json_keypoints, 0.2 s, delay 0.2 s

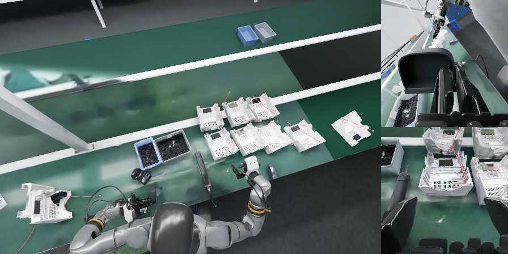R 299 -266 173, 71 34 -61, 40 -92 -4, 82. L 97 120 196, 28 -96 -2, -83 -23 -52, 5. Camera 67 -24 1031, 42 1 -91, 7 -100 2
{"right": {"points": [213.3, -306.8, 246.8, 278.5, -219.7, 175.0, 319.4, -312.9, 171.3]}, "left": {"points": [64.2, 235.3, 197.9, 87.0, 117.1, 189.4, 107.7, 122.8, 202.4]}}

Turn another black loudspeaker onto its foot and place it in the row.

{"right": {"points": [213.3, -306.7, 246.9, 278.5, -219.6, 175.1, 319.4, -312.8, 171.4]}, "left": {"points": [101.9, 179.6, 163.1, 103.3, 60.0, 177.0, 121.7, 62.8, 184.5]}}
